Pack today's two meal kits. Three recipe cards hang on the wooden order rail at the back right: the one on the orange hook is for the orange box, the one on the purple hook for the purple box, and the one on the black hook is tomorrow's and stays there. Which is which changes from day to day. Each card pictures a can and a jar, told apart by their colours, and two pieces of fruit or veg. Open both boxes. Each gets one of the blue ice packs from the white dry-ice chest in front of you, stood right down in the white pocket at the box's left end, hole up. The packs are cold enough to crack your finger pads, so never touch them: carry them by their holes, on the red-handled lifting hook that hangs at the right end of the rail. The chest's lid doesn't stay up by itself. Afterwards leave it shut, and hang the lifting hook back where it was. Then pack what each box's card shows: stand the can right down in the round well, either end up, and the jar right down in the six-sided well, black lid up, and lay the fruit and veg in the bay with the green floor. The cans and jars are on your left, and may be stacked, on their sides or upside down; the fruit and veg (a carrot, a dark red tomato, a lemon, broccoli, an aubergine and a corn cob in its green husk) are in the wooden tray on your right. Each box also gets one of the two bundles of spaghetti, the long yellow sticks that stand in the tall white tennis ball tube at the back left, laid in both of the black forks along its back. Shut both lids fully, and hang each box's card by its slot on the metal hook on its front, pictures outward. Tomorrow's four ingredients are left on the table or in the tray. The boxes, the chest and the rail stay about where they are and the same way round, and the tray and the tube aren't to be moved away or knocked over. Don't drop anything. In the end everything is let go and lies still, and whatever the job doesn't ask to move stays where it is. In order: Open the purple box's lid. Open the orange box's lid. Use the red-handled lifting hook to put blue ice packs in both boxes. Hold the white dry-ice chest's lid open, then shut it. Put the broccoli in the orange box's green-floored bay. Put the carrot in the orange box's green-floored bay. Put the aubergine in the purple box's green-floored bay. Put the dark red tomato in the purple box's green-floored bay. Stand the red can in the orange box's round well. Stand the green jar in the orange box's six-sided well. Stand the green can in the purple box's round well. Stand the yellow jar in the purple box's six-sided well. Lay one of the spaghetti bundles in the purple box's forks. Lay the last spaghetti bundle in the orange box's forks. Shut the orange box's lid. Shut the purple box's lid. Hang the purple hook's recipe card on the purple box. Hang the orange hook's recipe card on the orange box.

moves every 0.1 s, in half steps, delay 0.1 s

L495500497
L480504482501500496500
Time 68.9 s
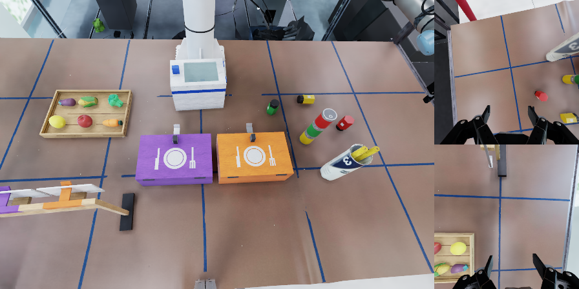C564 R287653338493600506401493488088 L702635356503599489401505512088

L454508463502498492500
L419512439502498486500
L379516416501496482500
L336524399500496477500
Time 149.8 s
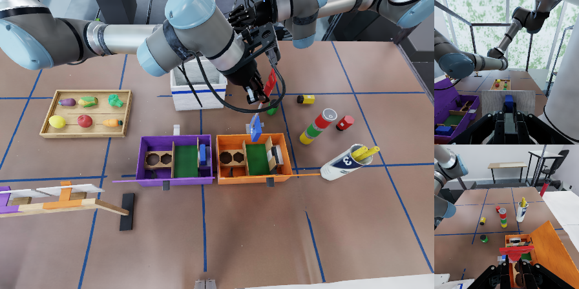C564 R545611336564577503504501400020 L509610408406534491490500600019

R643528451
R615520462
R585512475
R554504483
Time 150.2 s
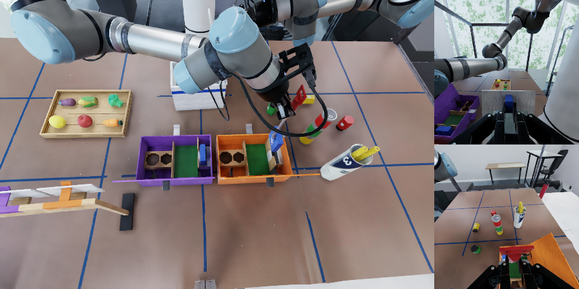C564 R563615329564577503503501400020 L509610408406534491490500600019

R533500492
R518496494
R511496499
R506494500
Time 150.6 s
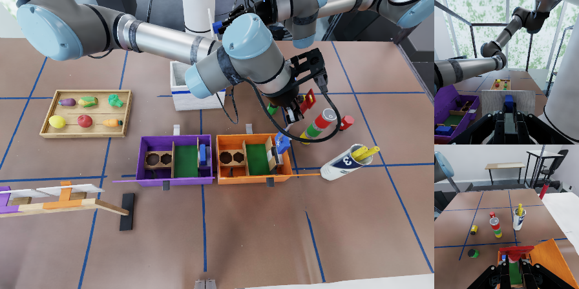C564 R568616328564577503503501400020 L509610408406534491490500600019

R504494499
R504494499
R502496499
hold
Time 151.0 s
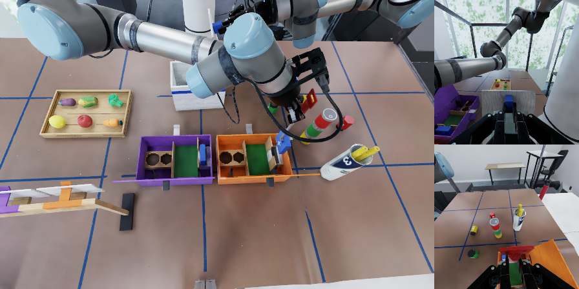C564 R569616328564577503503501400020 L509610408406534491490500600019

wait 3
R499530496
R502584492
R502614492
R503604497
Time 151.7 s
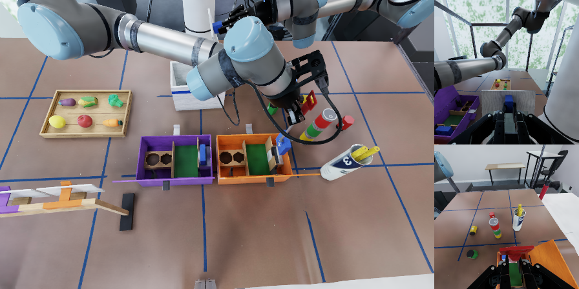C564 R569619327564576503503501400020 L509610408406534491490500600019

R501576498
R500546500
R499526502
R499516502
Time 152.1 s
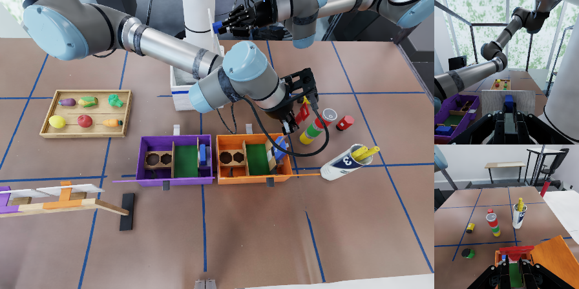C564 R569628326564576503503501400020 L509610408406534491490500600019

R499510502
R499506502
R499504502
hold
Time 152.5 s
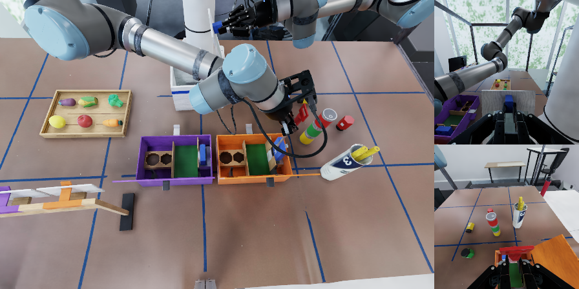C564 R569630327564576503503501400020 L509610408406534491490500600019

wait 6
R500500500
R498502499
R498506499
R498506499
R500508500
R500508500
R500510500
R499510502
